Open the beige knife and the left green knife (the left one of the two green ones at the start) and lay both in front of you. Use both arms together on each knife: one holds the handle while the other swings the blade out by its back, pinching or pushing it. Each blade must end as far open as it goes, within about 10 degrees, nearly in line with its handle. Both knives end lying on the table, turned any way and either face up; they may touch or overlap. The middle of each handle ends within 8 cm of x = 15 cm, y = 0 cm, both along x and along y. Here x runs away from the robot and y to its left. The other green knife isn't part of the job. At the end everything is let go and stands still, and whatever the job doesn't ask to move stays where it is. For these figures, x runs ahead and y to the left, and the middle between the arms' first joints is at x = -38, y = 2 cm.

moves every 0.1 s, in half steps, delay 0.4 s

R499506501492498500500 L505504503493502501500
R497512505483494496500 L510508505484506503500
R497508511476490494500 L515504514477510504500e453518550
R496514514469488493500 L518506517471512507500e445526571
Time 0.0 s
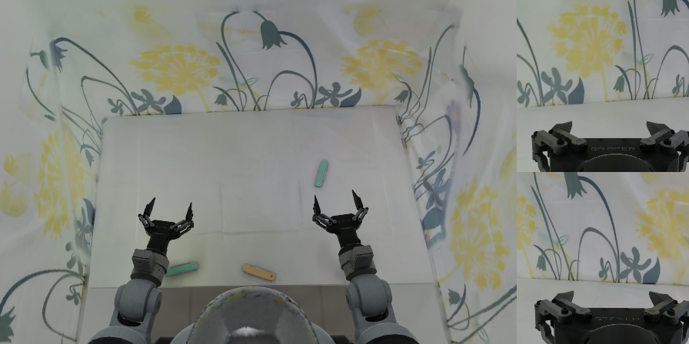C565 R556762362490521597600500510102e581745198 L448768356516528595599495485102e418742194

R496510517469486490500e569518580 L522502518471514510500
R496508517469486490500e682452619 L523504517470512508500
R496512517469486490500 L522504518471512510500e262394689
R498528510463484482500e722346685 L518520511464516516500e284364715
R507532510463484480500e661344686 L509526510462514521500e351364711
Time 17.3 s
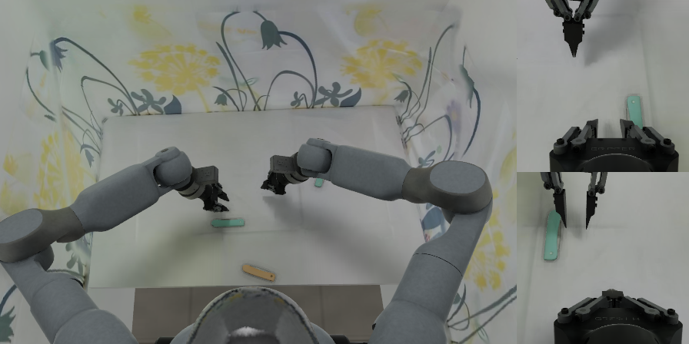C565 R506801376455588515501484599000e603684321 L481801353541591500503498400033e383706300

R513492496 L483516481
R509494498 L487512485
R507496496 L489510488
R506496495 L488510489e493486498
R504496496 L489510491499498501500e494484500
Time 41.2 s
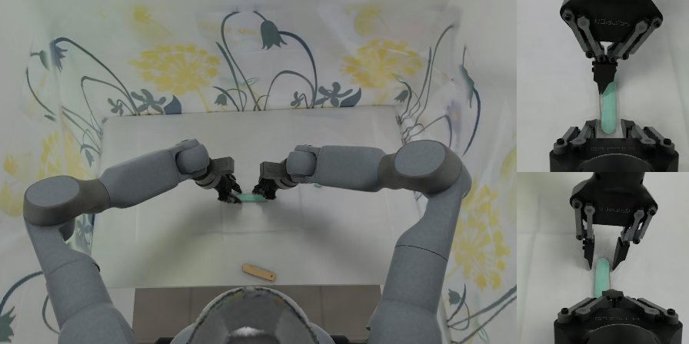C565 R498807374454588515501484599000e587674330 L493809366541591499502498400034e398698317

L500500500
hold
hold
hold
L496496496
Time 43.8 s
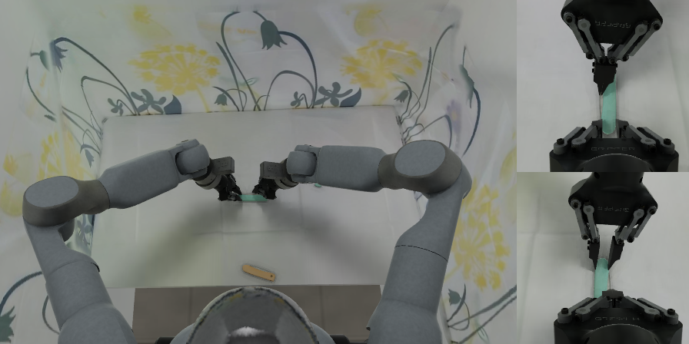C565 R498807374454588515501484599000e587674330 L493809366542591499503498400019e397697317

hold
hold
hold
L500498500
L499498501503500500490
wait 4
R494504500
R487506501
R484506501
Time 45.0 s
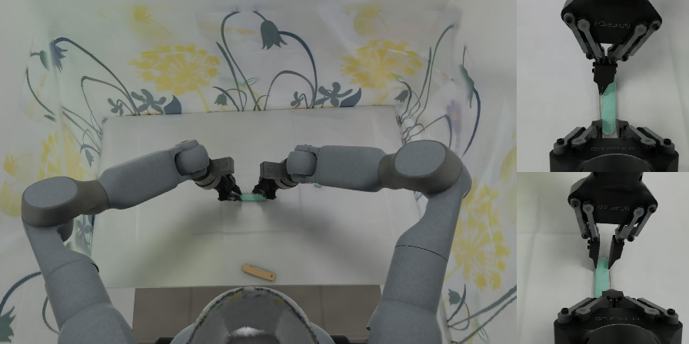C565 R498807374454588515501484599000e587675330 L493809366542591500503499400019e397697316

R484506501
R486508499500498500500
R490508498
R493508498
R496508498
R496508498e504516499
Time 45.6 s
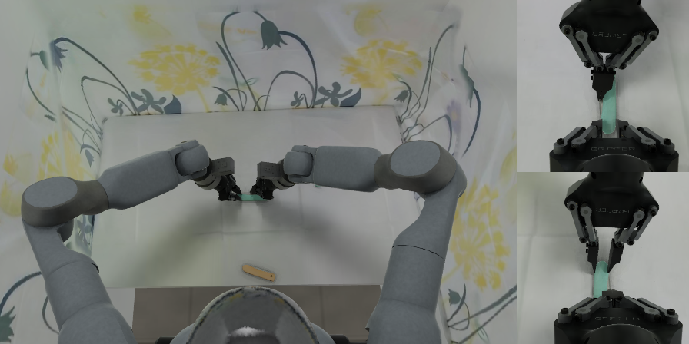C565 R496809375455588515501484599000e585676330 L493809366542591500503499400019e397697316

R499508499e506518497
R499510499
R500512497
R500500500
R500500500
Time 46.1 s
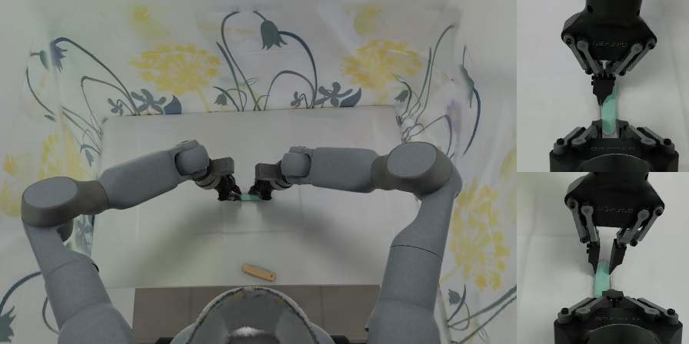C565 R494811375454588515500483599000e585678331 L492809366541591500503499400019e397697316

hold
hold
R500500492
R502500485
R501502486
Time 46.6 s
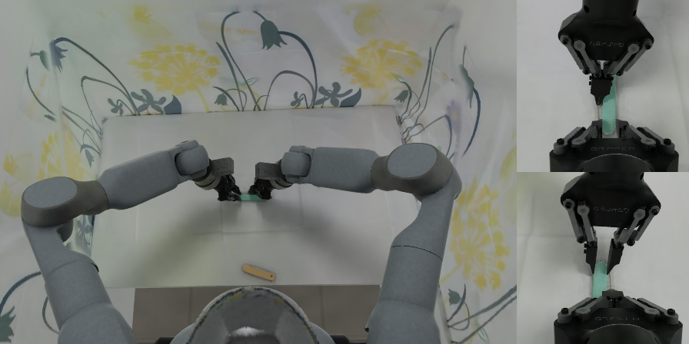C565 R494811376454588515500483599000e585679330 L492809366541591500503499400019e397697316

R502504493
R503506495
R503508495
R503508500499510499500
R504508504499522499500
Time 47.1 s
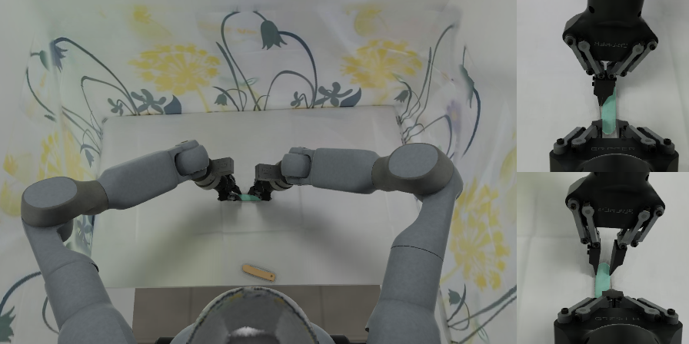C565 R494811374454588515500483599000e586679330 L492809366542591500503499400019e397697316

R505508503499530499500e526526490
R507506502497534500500e529532487
R508506500499536501500
R508508500497538500500
R507508499497536500500
R507506499497534500500
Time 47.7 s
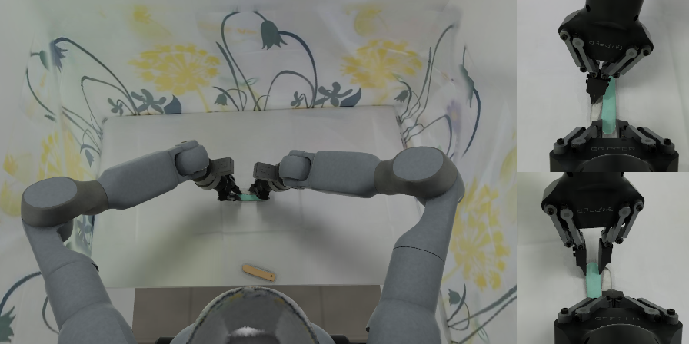C565 R496811378459588525521483596000e589683329 L492809366542591500503499400019e397697316

R505506493497520500500e494498503
R501498489e488476508
R502490490
R500490494
R497494497
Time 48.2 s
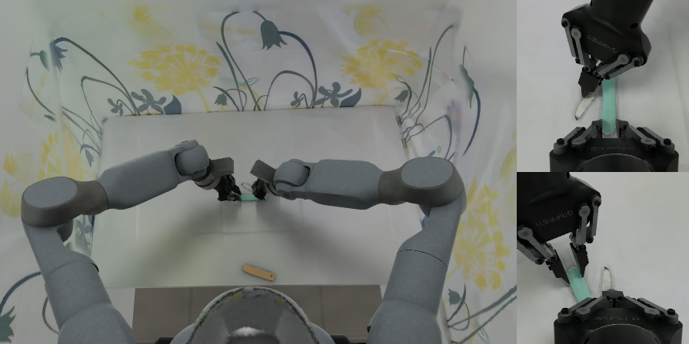C565 R499811381468588536549483586000e592688327 L492809366542591500503499400019e397697316

L499504499
L499504499
L499504499
L499504499
hold
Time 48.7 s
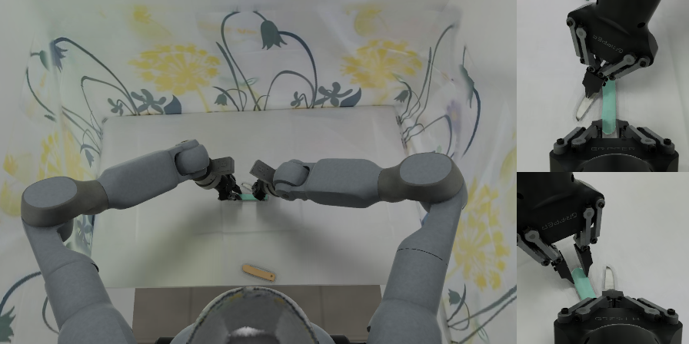C565 R499810380468588535549484585000e591685328 L493808366542591500503499400019e397697316

hold
hold
hold
L500500500500500500514
L500500500500500500509
L500500500500500500506
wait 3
L499502499
L499506499497500500500
L499506499494500500474
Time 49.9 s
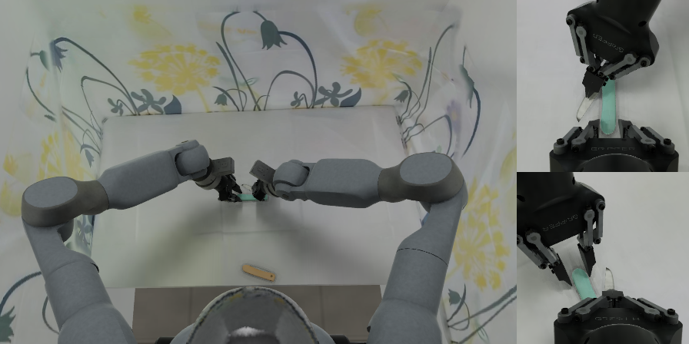C565 R499810380468588535549484586000e591685328 L493809366542591500503499400027e397697316

L500502500497500500474
L499500501500500500482
L500500500500500500482
L500500500500500500482
L500498500503500500490
L500498500506500500490
hold
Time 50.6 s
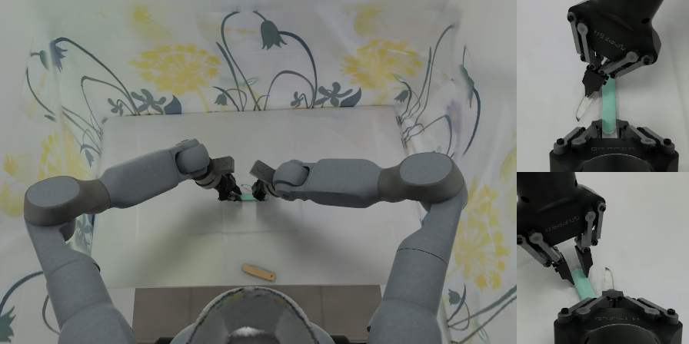C565 R499810380468588535549484586000e591685328 L493809366542591498503497400019e398698317

Le500490503
Le500490503
hold
hold
hold
hold
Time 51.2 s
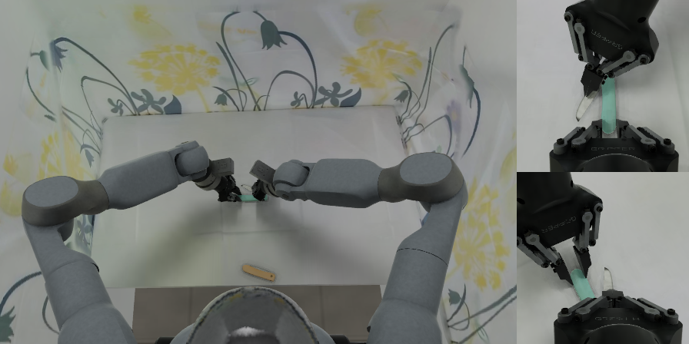C565 R499810380468588535549484586000e591685328 L492809366542591500503499400019e397697317

hold
hold
hold
R490504498
R479506495
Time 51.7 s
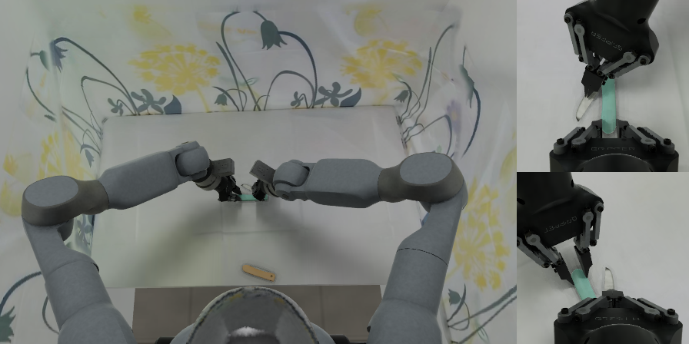C565 R499810380468588535549484586000e591685328 L493809366542591501503499400019e397697317

R480510496
R490510501e480490510
R497508503501502501500e480484510
R501508501
R504506504499508499500
R505504506499516499500
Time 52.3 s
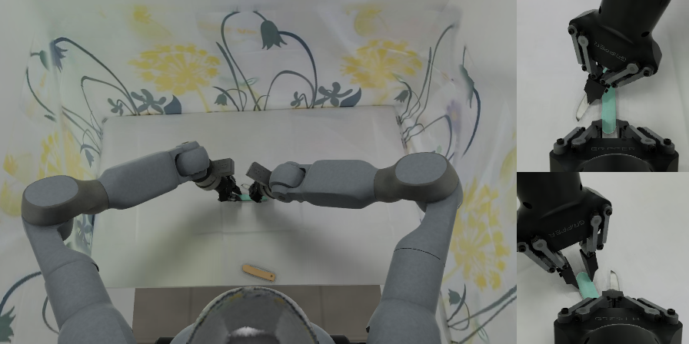C565 R496811379468588535550484585000e589686329 L493809366542591501503499400019e397697317

R509506510496526498500
R509506510492534497500e484508506
R514504512492536497500e480506507
R515504511493534495500
R515504511492536497500
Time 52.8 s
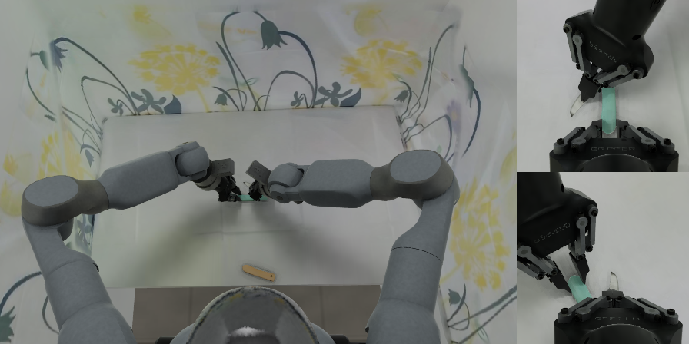C565 R498811382472588538558484580000e587685329 L493809366541591501503499400019e397697317

R512504508493536498500
R516504509493536498500
R517504507492536500500
R518504505492536500500
R518504505492536500500
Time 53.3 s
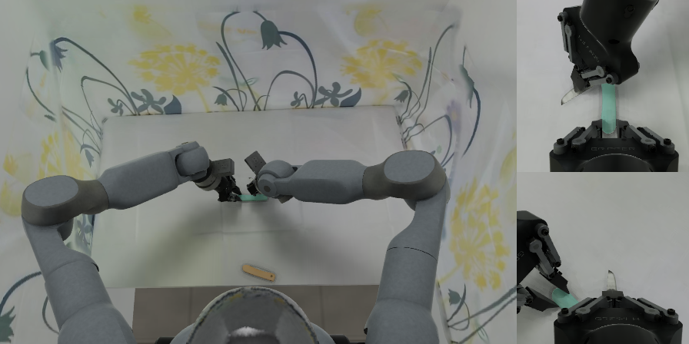C565 R503812384488591539581487557000e584687330 L493809366542591501503499400019e397697317

R517504504493536501500
R515502505494538503500
R517502501493538504500
R516500499493536504500
R520500498493536504500
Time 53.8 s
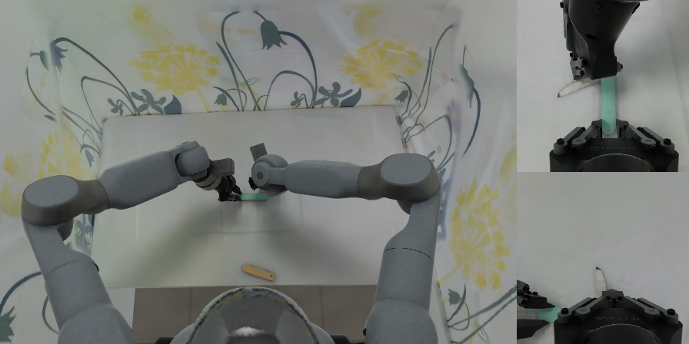C565 R511813385503594533597489523000e583692330 L493809366542591501503499400019e397697317

R520502498493536504500e512538486
R520502495493538504500e517548482
R515504489493538507500
R515502489494538505500
R519502488494538505500
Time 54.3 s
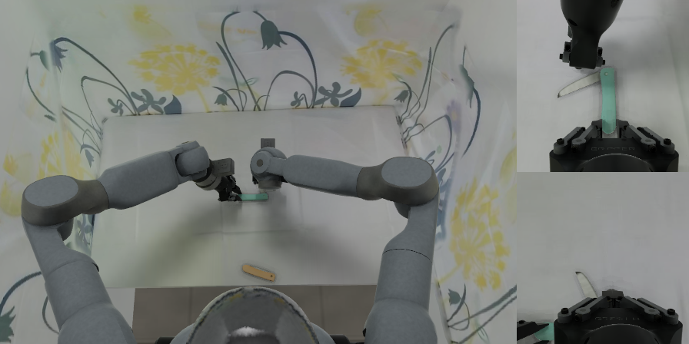C565 R516813383510596525599492493000e583695329 L493809366542591501503499400019e397696317

R516502488497536505500e515544478
R518502487499536501500e516550475
R506504476498538504500
R504502478500536503500
R507502478499536501500
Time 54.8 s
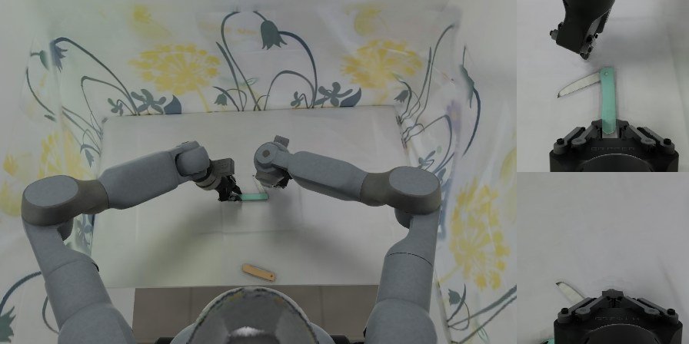C565 R521813380513598516591494460000e586703326 L493809366542591501503499400019e397696317

R506500476499536501500
R503500476499536501500e501530486
R503500476499534501500e501530486
R497502476500526503500
R498500477500518500500
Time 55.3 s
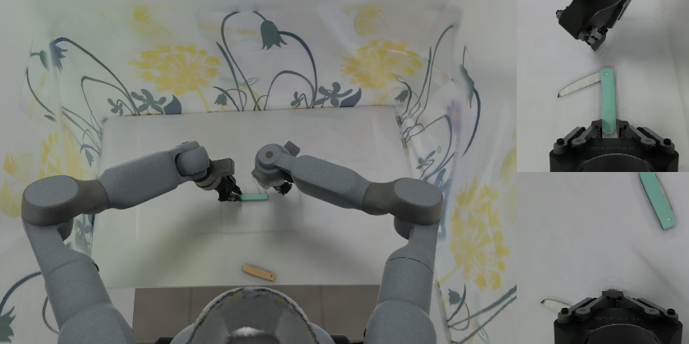C565 R524813374517598511572495431000e589710322 L493809366542591501503499400019e397696317

R498500483500508500500
R495500488
R497492494
R499486499
R500478503
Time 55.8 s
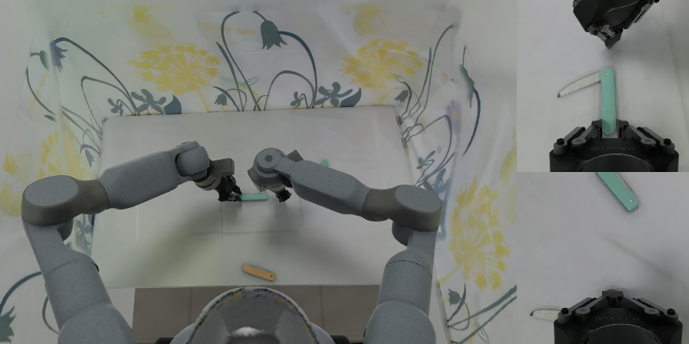C565 R525813368519598506553495415000e589714320 L493809366542591501503499400019e397696317

R499472501
R497482503
R497494503
hold
hold
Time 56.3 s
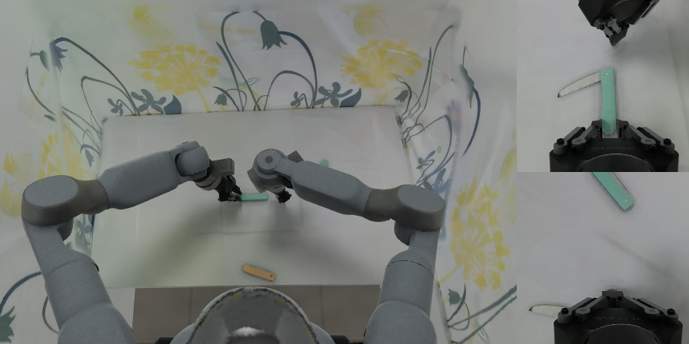C565 R525810366519598506553495415000e590714320 L493809366542591501503499400019e397696317

R499498501500492500500 L500500500503500500490
R497498503500484497500 L500498500508500500490
R497498505502474496500 L499500499506500500490
R493498504502464496500
R488498505502462496500
R490498509503464495500 Le504484507
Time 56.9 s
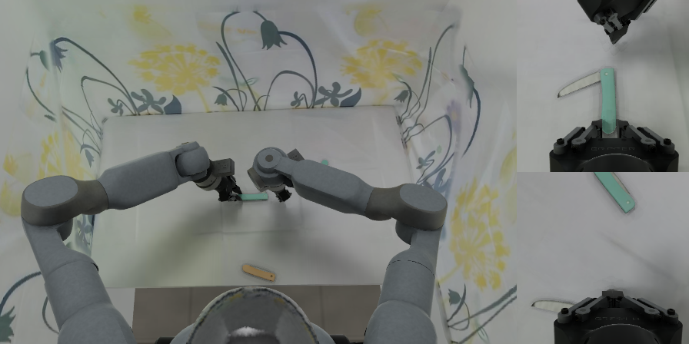C565 R525808367519598506556495418000e591712320 L493809366542591502503501400019e397696317

R485498511503464495500 Le505480509
R481498509503462497500 L503496503
R481500512503462497500
R482500513504464496500e491474514
R478500514504464496500e488472516
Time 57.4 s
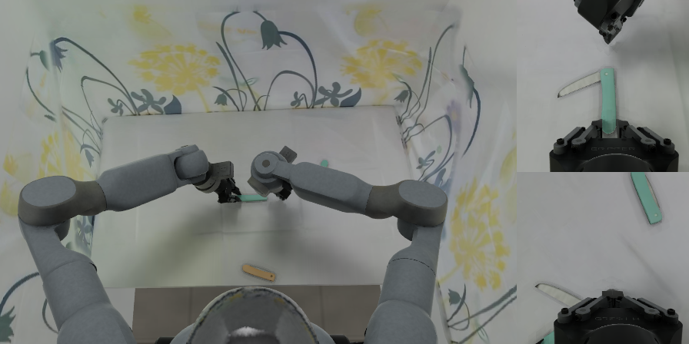C565 R523808369520597514579493439000e590709322 L492809366542591504503502400019e396695316

R478498514504462496500
R478500514504462496500 Le505482509
R479500513504464496500 Le505480509
R477502513504464496500
R477502513504462496500
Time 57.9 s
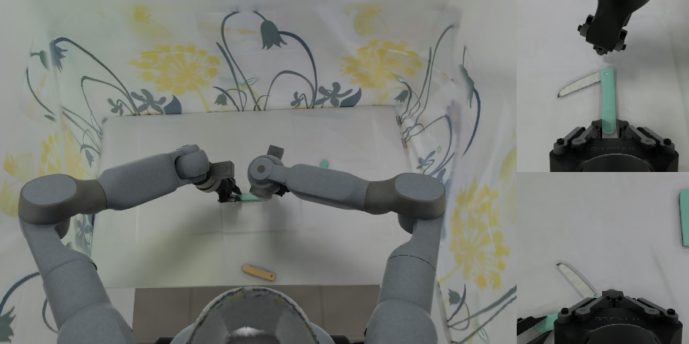C565 R518808374516596523595492469000e589705324 L493809366542591504503503400019e397694317

R477502513504462499500
R481502515504464499500
R487502512506466497500
R489502512504468499500 Le507484507
R494502505501478499500 Le507482507
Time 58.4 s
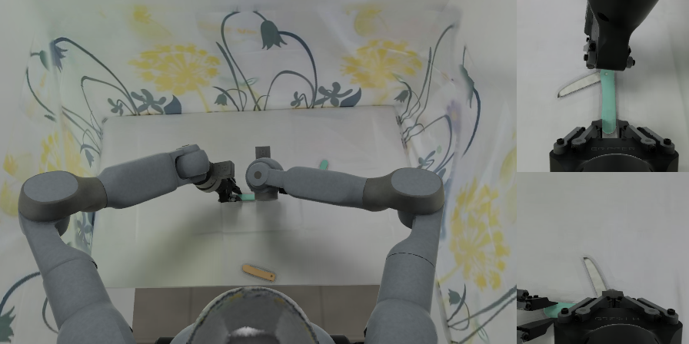C565 R512808378508594532599490503000e587701326 L493809366542591504503503400019e397692318

R497502508504478499500
R492504509504470499500
R498504504501480499500e497470508
R497504505503480500500e494464511
R495506510507468499500
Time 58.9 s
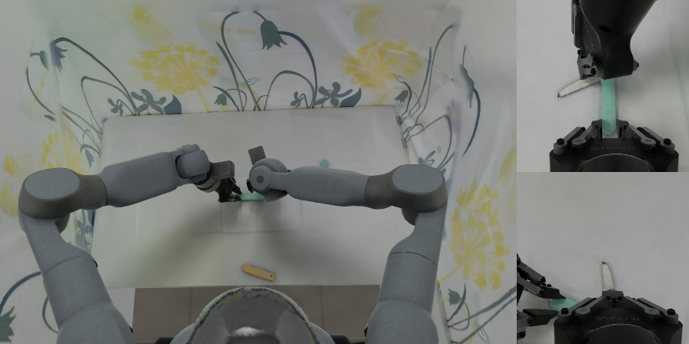C565 R507808382499593536595489531000e588698327 L493809366542591504503503400019e398690319

R501506504503480497500 Le505486506
R506504500 Le505488506
hold
hold
hold
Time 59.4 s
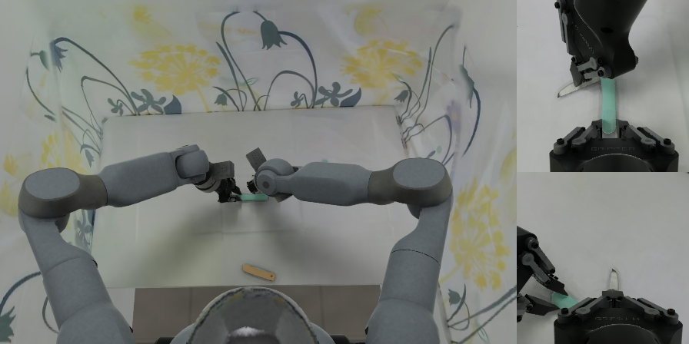C565 R505809383490592538585487552000e588692328 L493809366542591504503503400019e398690319

hold
hold
hold
hold
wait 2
R499502501
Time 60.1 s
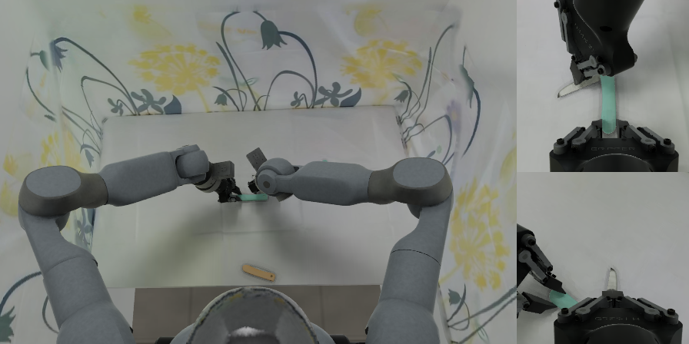C565 R505809384490592538584487552000e588691328 L493809366542591504503503400019e399689320

R497506505
R498508504
R500510500e482476510
R500510497e481472512
R504506504
R503508503
R501508501
R501510499e488488505
R500512497e487486506
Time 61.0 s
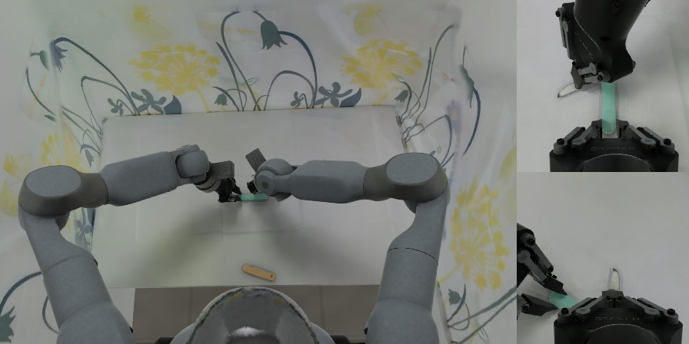C565 R505811384490592538584487552000e585689330 L493809366542591504503503400019e399689320

R500500500
R500500500
hold
hold
hold
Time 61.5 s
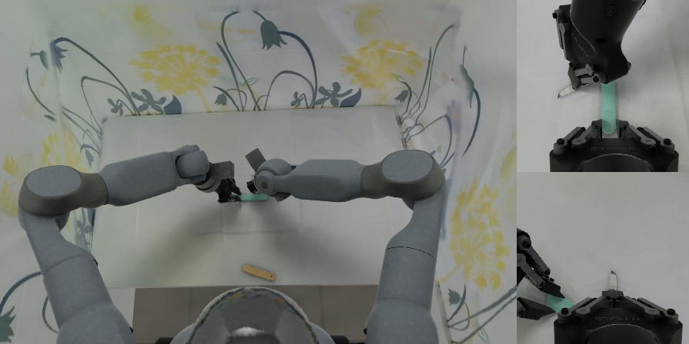C565 R504812385490592539584487552000e583687331 L492809366541591504503503400019e399689320

hold
R501504499
R501506499
R506506500499508501500
R510504502496516501500
R515504502494524500500
R520504504494530500500
R517504501493532501500
R517504501493532501500
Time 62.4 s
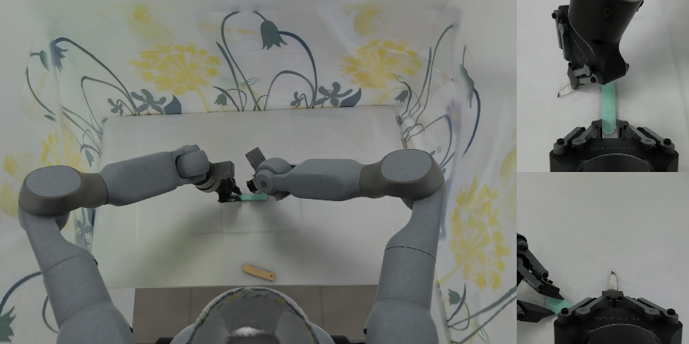C565 R505812385492592538587488548000e583688331 L493809366541591504503503400019e399689320

R518504500493532501500
R518504500493532501500
R517504498493530501500
R516504497494526503500
R514504498496520501500
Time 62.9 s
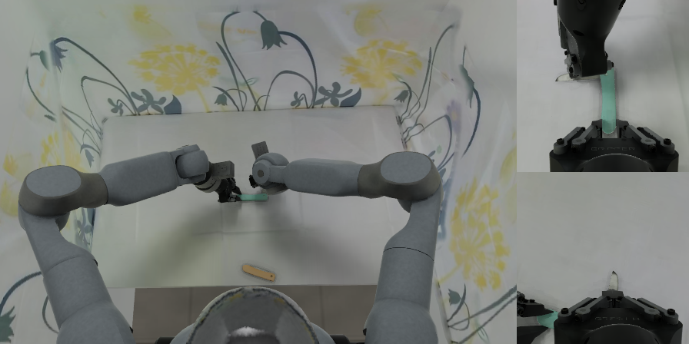C565 R510812386501594534597490524000e582690330 L493809366542591504503503400019e399689320

R516504497496520501500e512530489
R517504495496524501500e515538487
R514504495494524503500
R507504496497512503500
R504504499
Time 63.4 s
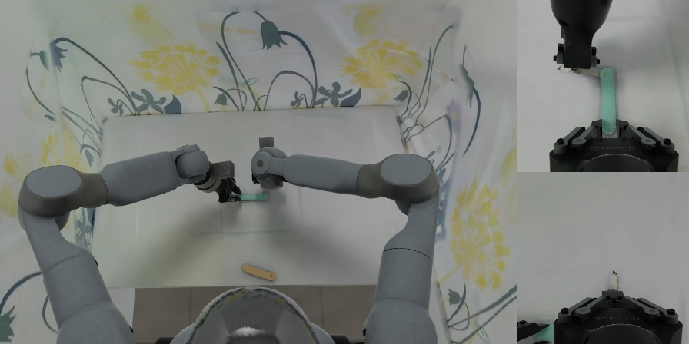C565 R514812385507596528600492501000e583693330 L493809366542591504503503400019e399689320

R506504497
R504504496
R506504497
R503504497
R503504497
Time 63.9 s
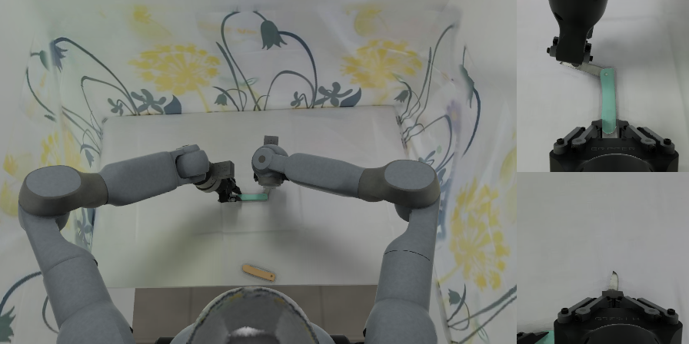C565 R516812384509596525599494490000e584697328 L493809366542591504503503400019e399689320

R503504497
R509504495497510500500
R515504492496522501500
R520504490494530503500
R523504487493534504500e521544478
R525504486494536505500e523552474
R518504484495536507500
R518504481496534501500
R514500482499534501500
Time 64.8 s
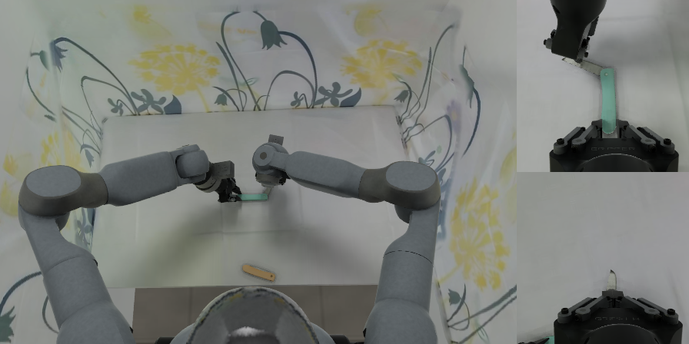C565 R519812382511597521596494474000e585699328 L493809366542591504503503400019e399689320

R510500481499534501500e510538481
R511500479499534501500e508540479
R504500478500536503500
R507498478500534500500
R507498478499534501500
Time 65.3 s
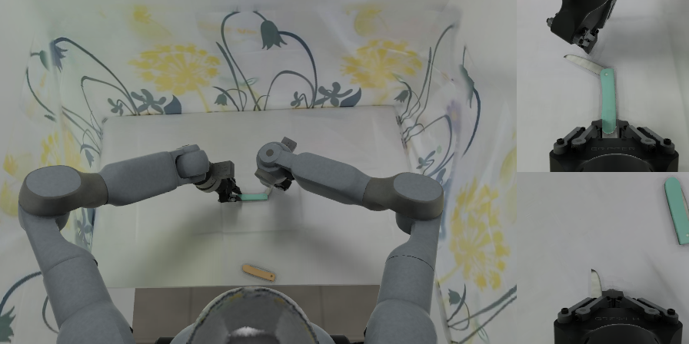C565 R523813378515598514583495444000e588707324 L493809366542591504503503400019e399689320

R504498478500534503500
R503498479500524500500
R501498477500514500500e505516490
R499498484e506514489
R498498486
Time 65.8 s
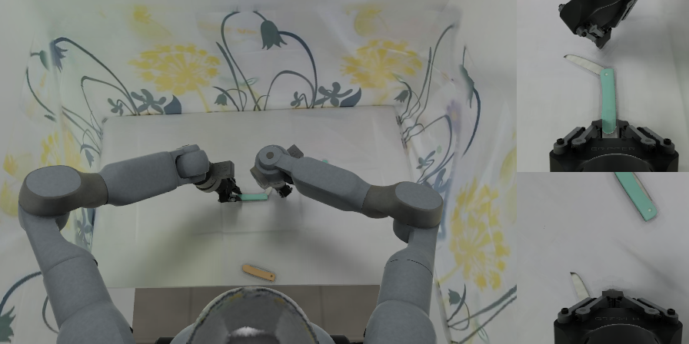C565 R525813372518598508560496420000e589713321 L493809366542591504503503400019e399689320

R500490494
R501484499
R503476503
R501470504
R500478503
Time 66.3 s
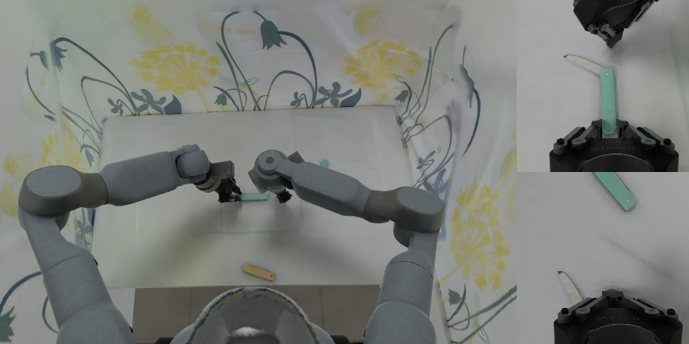C565 R525813367519598506553496415000e590715319 L493809366542591504503503400019e399689320

R500490503
hold
hold
hold
hold
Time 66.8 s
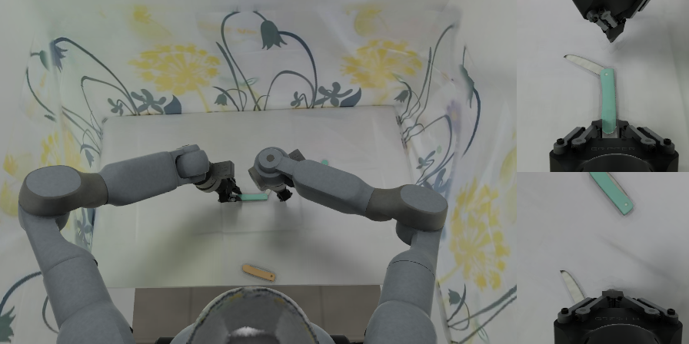C565 R525809367519598506553496415000e591713320 L493809366542591504503503400019e399689320

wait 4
R500498503500492500500 L500502500506500500490
R498498504500484500500 L500504500511500501490
R497500508500474497500 L496504496
R494502511500468497500 L496504496
R489502518501466499500 L496502501
R486502523503466497500 L496502501
R486502526502466496500 L496502501e504488504
R484504527500466497500 Le505486506
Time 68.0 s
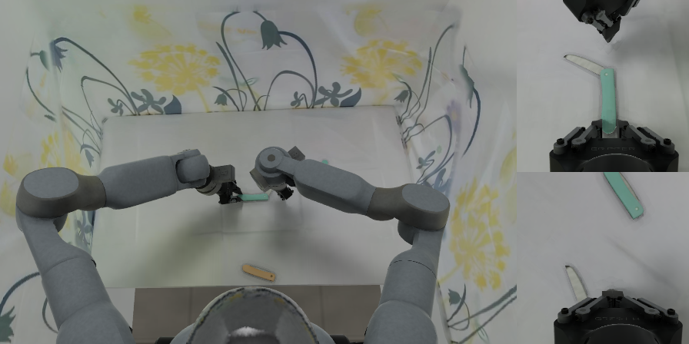C565 R525808369518598509564495424000e591712320 L493809366542591508503507400019e398689319

R487504530501468499500
R489504526503472497500
R492504518501480499500
R491504514501482499500
R494504514500482497500
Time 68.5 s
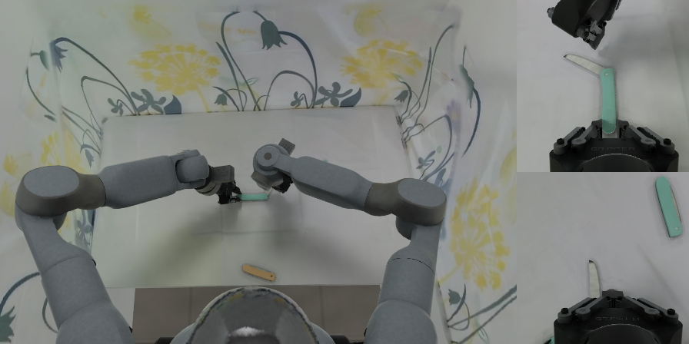C565 R521808377515598516587495450000e589709322 L493809366541591508503508400019e398687319

R492506512500480497500
R495504512501486499500
R495506510501482499500 Le508488506
R494508511501476499500 Le508486506
R497508508500480500500
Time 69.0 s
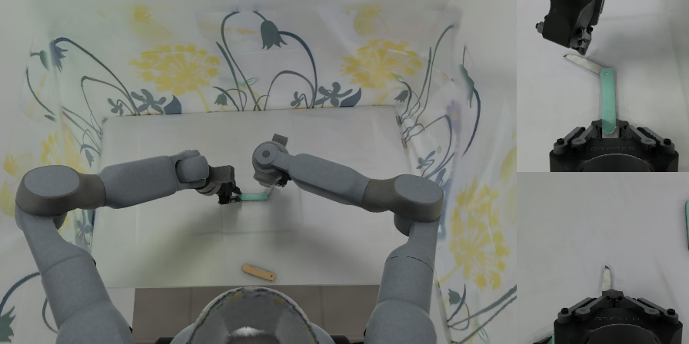C565 R519809381513597520594494467000e588707324 L493809366541591508503508400019e398687320

R498504504500492500500
R504502502
R504502502
R503502500
hold
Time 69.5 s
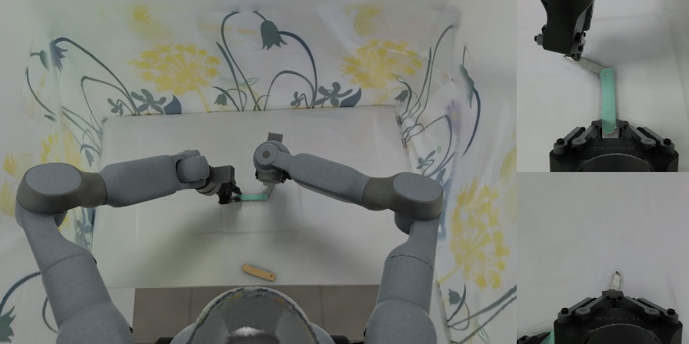C565 R517810383510597522598494481000e588706324 L493809366541591508503508400019e399686320

hold
hold
hold
hold
hold
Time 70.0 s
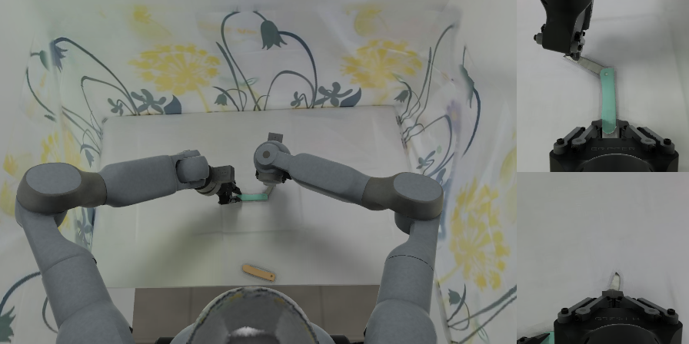C565 R518810383510597522598494481000e588706324 L493810366541591508503508400019e399685320

R501506501
R503512503
R500514500
R497512497
R496508498
R496508498
R503508495497508500500
R509506489496516501500
R515506484494528505500
